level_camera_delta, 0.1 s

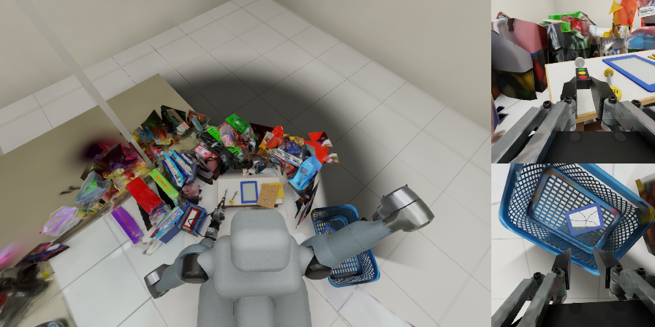R 596 1264 270, 0 100 0, -67 0 74, 30. L -156 1474 497, 24 14 96, 97 1 -25, 17. Camera 1647, 0 88 47, 100 1 0

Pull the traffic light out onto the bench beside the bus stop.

R500500500500500500501 L503515502501499498494
